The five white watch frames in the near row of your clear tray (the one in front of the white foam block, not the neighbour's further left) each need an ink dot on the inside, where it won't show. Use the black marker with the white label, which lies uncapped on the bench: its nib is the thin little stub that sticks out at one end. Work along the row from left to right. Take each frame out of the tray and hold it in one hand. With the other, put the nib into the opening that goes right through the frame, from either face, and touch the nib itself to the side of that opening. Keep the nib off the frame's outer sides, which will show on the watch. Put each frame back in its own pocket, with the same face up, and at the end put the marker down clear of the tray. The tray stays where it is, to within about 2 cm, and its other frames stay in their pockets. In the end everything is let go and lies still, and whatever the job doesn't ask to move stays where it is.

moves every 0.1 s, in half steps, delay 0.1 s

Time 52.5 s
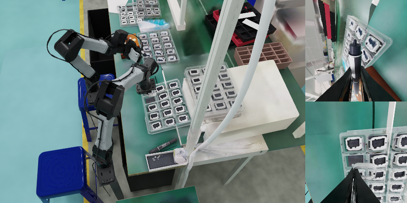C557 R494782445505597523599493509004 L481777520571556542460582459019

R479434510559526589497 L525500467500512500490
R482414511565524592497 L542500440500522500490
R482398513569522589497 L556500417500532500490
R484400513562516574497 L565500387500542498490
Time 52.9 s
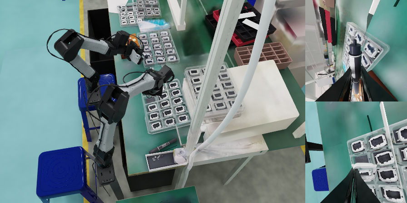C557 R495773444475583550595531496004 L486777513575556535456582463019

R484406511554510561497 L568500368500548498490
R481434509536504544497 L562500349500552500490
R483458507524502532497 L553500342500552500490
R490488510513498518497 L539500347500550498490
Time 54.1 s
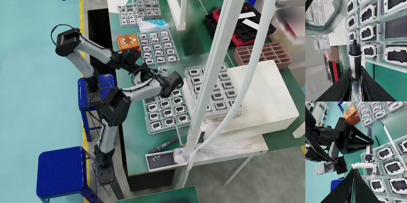C557 R494763446461562568586550503004 L500777466582556491443582492019

R499530506497498507497 L498502500
R497528507497498507498 L499502496
R497528507497498507497 L499502496
R497528507497498507497 L497502496
R497528507497498507498 L497502496
R497528507497498507498 L499502496
R499524506499498506498 L499502496
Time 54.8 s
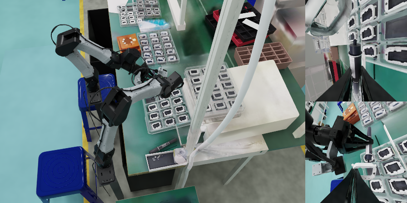C557 R495765446461563567586551503004 L500776466583556491444582492019

R499512504 L497502496
R498502502 L497502496
L499502496
L497502496
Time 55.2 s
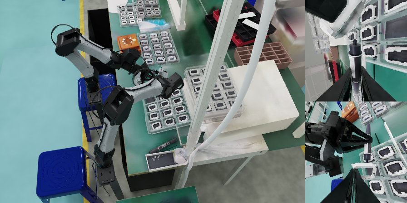C557 R495767447460563566585552502004 L500776466583556491444582492019

L497502496
L497502496
L499502496
L499502496
L497502496
L497502496
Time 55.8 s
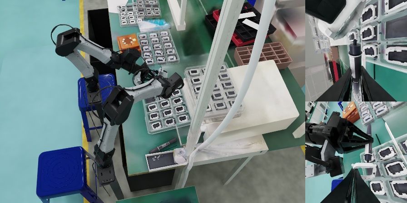C557 R494767447459562567585553503004 L500776466583556491444582492019

L497504496
L497504496
L497504496
L497504496
L497504496
L497504496
L497504496
L497504496
L497506496
L496504491
L497506484498504502490
L496506480498504502490
L496506478498506502490
L495506474498506502490
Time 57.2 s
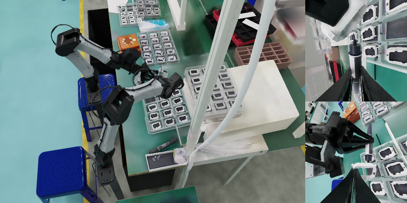C557 R494767447459562567585553503004 L501776466583555490444583493019

L495506474498506502490
L495506474498506502490
L496506476498506502490
L496506476498506502490
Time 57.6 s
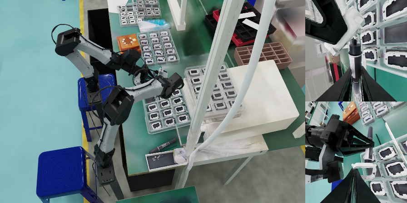C557 R494767447459562567585553503004 L501776463583555488444583494019

L495506474498506502490
L495506474498508502490
L493506475498506502490
L493506475498506502490
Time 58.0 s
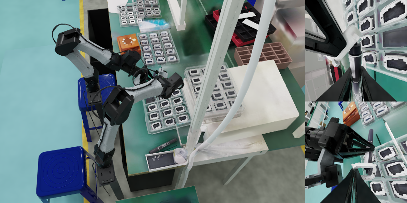C557 R494767447459562567585553503004 L501776460582555485444583496019

L493506473498508502490
L500500500500500500490
hold
hold
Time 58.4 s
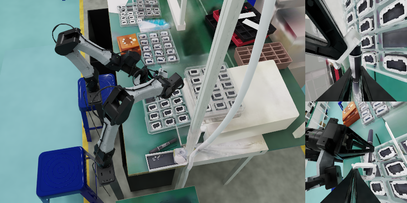C557 R494767447459562567585553503004 L501776460582555486444583496019

L499500494
L500500502500500500490
L500500510500496500490
L500500543500486500490
L499500575500476500490
R496506501497498496497 L490502614500464500490
R494512501493498493497 L483502633498458500490
R479538498476492482497 L468504648498452502490
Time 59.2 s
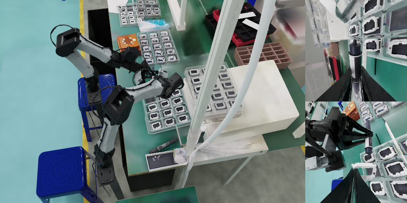C557 R494767447459563566585552503004 L500776477583555502446583486019

R466562492458486471497 L456504652498450502490
R461584487442476451497 L454504628498458500490
R472596479433472435497 L455504602498466500490
R491588471431468421497 L467510553495480505490
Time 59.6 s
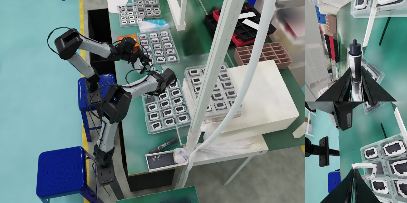C557 R486776447465582546593538504004 L493776501580555524452583471019

R506576464429466413497 L477518520493490507490
R524554465440470417497 L491510504496498503490
R538536473450474424497 L499498506
R551528491469484439497 L501496504500500498490
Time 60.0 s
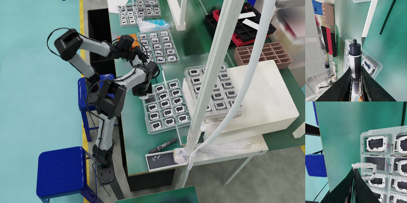C557 R483787444492599514598505517004 L490777504578557527451581468019

R557528510483492450497 L503494504
R551524511490498465497 L502494502
R535518502490500477497 L503494504
R522508500493500485497 L503494504
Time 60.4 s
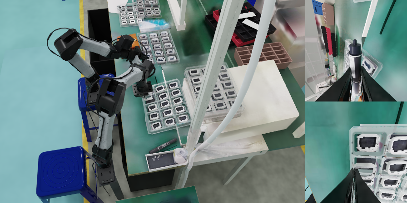C557 R488791445507599508597491520004 L490777504578557526451581468019

R517500503496498487497 L503494504
R513496504496498491497 L503494504
R511496504496500491497 L503494504
R509498504499500492497 L502494502
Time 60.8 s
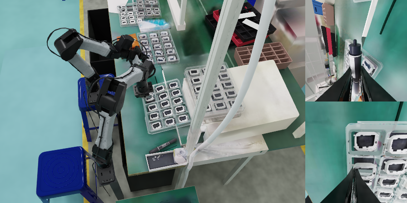C557 R490792445510599507597489521004 L490777504578557526451581468019

R507498503497500492497 L502496502
R506498501497500492497 L502496502
R506498501497500492497 L502496502
R506498501497500492497 L502494502
R506498501497500492497 L502496502
R506498501497500492497 L502494502
R506498501497500494497 L502496502
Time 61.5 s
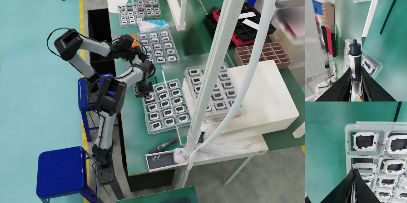C557 R490791445512599506597487521004 L490777504578557526451581468019

R504498501 L502496502
L502496502
L502496502
L502496502
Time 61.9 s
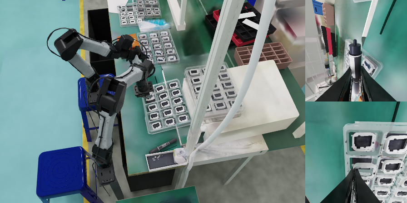C557 R490791445513599506597486521004 L490777504578557526451581468019

L502496502
L502496502
L502496502
hold
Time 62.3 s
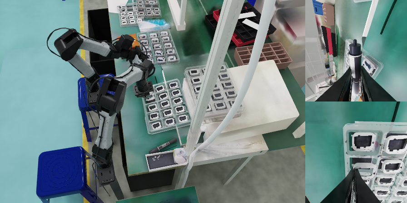C557 R490791445513599506597486521004 L491777504578557526452582468019

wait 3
R502506502
R502512502
R504514501
R504516501498500498497
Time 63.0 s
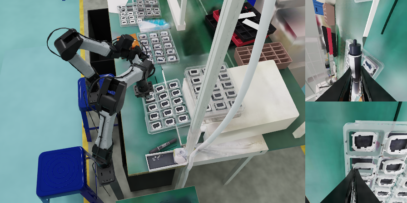C557 R490792445513599505597486522004 L491777504578556526452582468019

R504518499
R502516500
R502516500498500500497
R502518498
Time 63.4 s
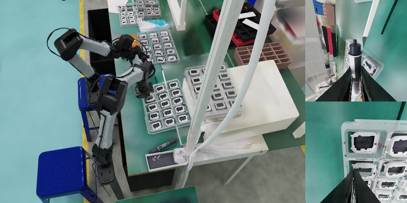C557 R491794445514599504597486522004 L491777504578556526452582468019

R502518498
R502518500498500500497
R502518498
R502516498
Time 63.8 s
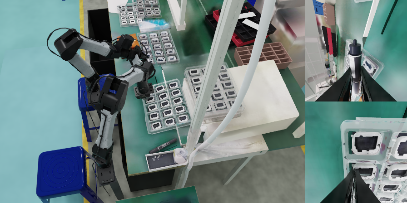C557 R491797445513599502597487522004 L491777504578556526452582468019

R501516496496500501497
R499520494
R499524492494500501497
R500500500500500500497
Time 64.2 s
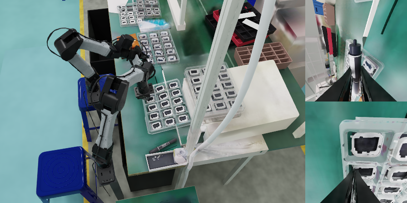C557 R491797445514599502597486522004 L491777504578556526452582468019

hold
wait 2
R500502500500500500514
R500502500500500500507
hold
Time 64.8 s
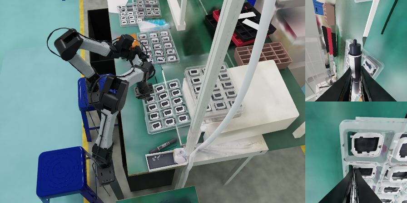C557 R491797445514599502597486522013 L491777504578556526452582468019

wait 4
R503476506508500497500
R506450509513500494500
R506430511517500493500
R508412513523500490500
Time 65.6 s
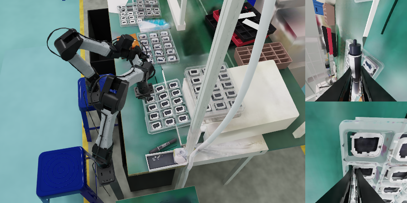C557 R491796446514599503596486522010 L491777504578556526452582468019

R506430479518500497500
R503460440509502506500
R499492405502498510505
R502506388500494510505
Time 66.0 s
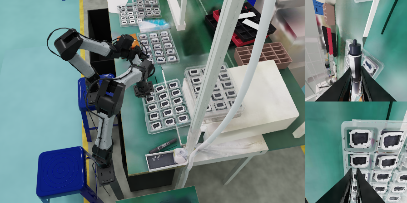C557 R492790439515599507597484520012 L491777504578556526452582468019

R499508413501490508500
R498506443501490506500
R497504472503492504500
R493502483503494504500
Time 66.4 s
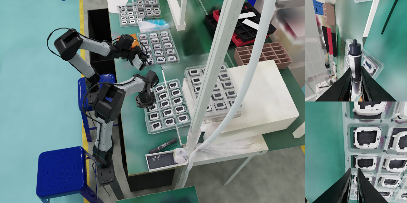C557 R493793429512599505597488522014 L491777504578556526452582468019

R498496498502494500500
R501494506502494498500
R506494509501496496500
R508494511501496496500
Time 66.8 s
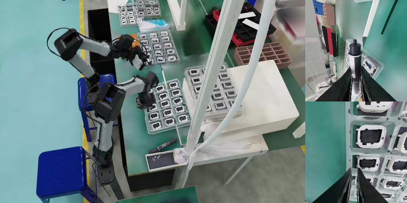C557 R493794428511599505596488524014 L491777504578556526452582468019

R506494513501496496500
R504496509
R503496508
R503496506
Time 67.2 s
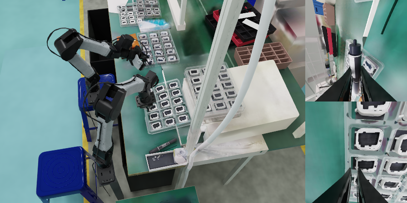C557 R493794430512599505596487524014 L491777504578556526452582468019

R505496505
R503496504
R503496504
R503496504
R503496504
R503496504
R503496504
R503496504
R500496502
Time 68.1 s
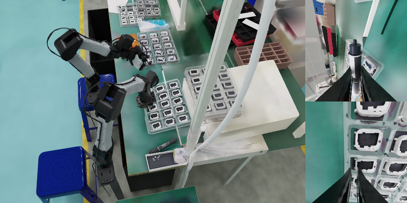C557 R494794430512599505596487525014 L491777504578556526452582468019

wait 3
R503498504
R505498505504500497500
R507502507
R507506505501500496500
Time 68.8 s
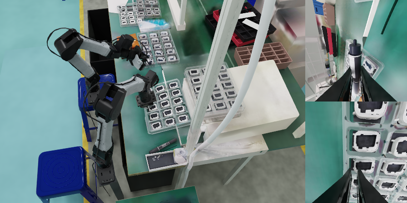C557 R494794431514599507596485525014 L491777504578556526452582468019

R504514499498500498500
R501520496494500501500
R497526492492500503500
R497522492494500503500
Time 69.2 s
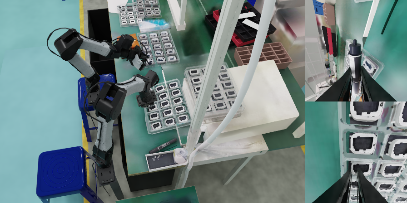C557 R495796432515599506595484526014 L491777504578556526452582468019

R497516494
R497516494496500503500
R497516492494502503500
R496514491494500503500
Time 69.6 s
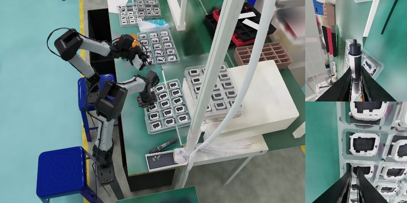C557 R495797432514599506595485526014 L491777504578556526452582468019

R497510492
R497506494
R497506494
R497506494
R497506494
R497506494
R497506494
R497504494
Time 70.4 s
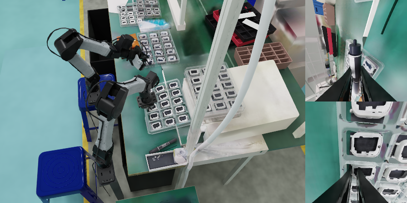C557 R495798432514599505595485526014 L491777504578556526452582468019

R497502494
R497502494
R497502494
R497502494
R497502494
R497502496
R499502496
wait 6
R500502498500502500486
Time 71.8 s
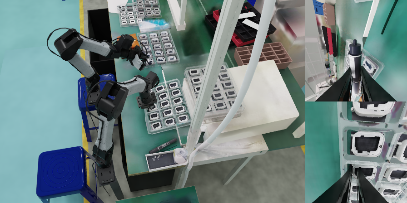C557 R495798431514599505595486526014 L491777504578556526452582468019

R500502498500502500486
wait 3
R503476504506502497498
R506452509513500492498
R508428513520500488498
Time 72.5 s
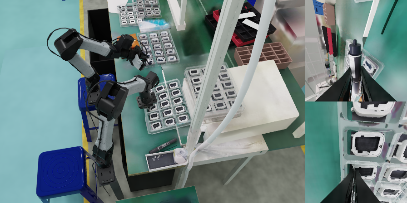C557 R495798431514599505595486526004 L491777504578556526452582468019

R511404516526502485498
R507412517532510498498
R501432514535518514498
R491450516541526535498
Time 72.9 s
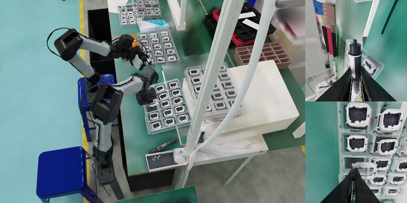C557 R496788433518597515595479523004 L491777504578556526452582468019

R483456519548532552498
R476440525559536567498
R469422532567536577498
R469400532572534583498 L509500482500506498490
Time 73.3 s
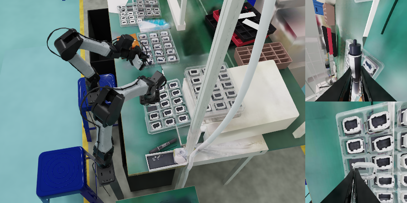C557 R496784434496593536600504500004 L491777504578556526452582468019

R469386532574532584498 L516500465500512498490
R472382525569524577498 L527502434500522500490
R473382521561518568498 L536504406500532500490
R477402516547510548498 L538504375500540500490
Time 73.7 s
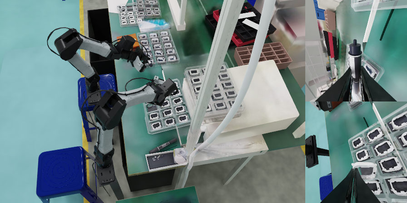C557 R495774436476576561592538490004 L494776498580556521450582472019

R480420512537506534498 L537504355500546500490
R484450511521500516498 L527504343500550502490
R485476509511496506498 L515506345500548502490
R489490506506496501498 L504504367500542500490
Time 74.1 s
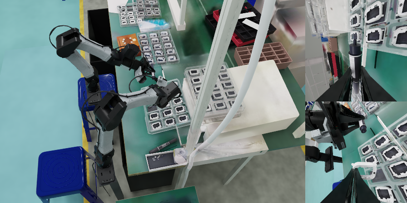C557 R494768437467563571584553492004 L500776471583555495444582489019

R493498505504496499498 L496504387500534502490
R493500505 L495506426500522502490
R493502505 L493504452500514500490
R492502503 L496504487
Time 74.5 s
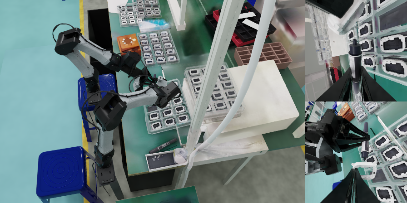C557 R494768437467563571585553493004 L500776457581556482443582498019

R492502503 L498506500500500502490
R492500503 L497506505
R493498505 L498504502500498502490
R493498505 L498504500
R493498505 L498504500
R493498505 L498504502
R494498503 L498504500
